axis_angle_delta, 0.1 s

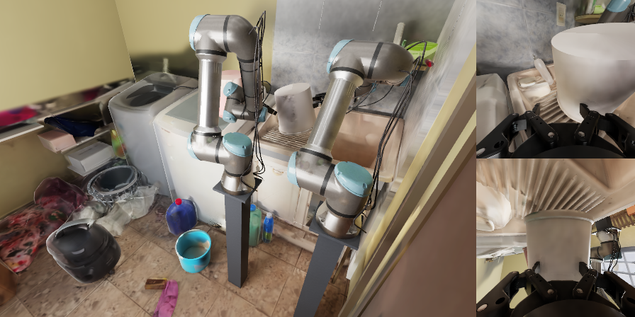R 566 82 1007, -47 83 -30, -88 -48 3, 88. L 505 277 944, 69 -51 -52, -58 -81 2, 88. Camera -656 -177 1442, 71 42 -56, 51 -86 0

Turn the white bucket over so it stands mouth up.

right position: 0.0 0.1 0.0; rotation: -0.38 0.89 -0.26 4.3
left position: 0.0 -0.1 0.2; rotation: -0.46 -0.42 -0.78 0.3
